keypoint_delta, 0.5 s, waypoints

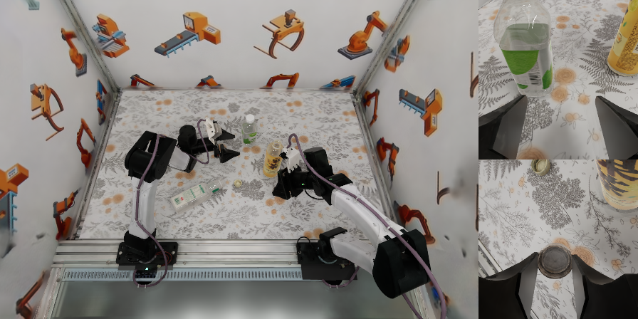R 150 856 368, -66 67 33, 68 36 64, 38. L -8 883 573, 97 2 25, 25 -3 -97, 80. Camera 945, 1 87 50, 100 -1 0

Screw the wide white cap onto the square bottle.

R475450490470362551427417500 L488382394489496470526489448
